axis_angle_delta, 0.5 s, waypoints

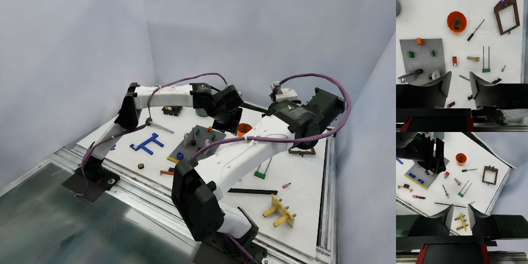R 232 -321 278, 74 39 -54, 54 -83 13, 39. L 351 -142 160, 70 -15 -70, -8 -99 13, 50. Camera -290 -340 692, 68 37 -63, 47 -88 -1

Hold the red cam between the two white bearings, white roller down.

right position: -3.9 0.0 3.1; rotation: -0.56 -0.82 -0.07 17.8; gripper: 3.9
left position: 0.6 0.7 -10.0; rotation: 0.80 -0.23 0.55 9.0; gripper: 5.0
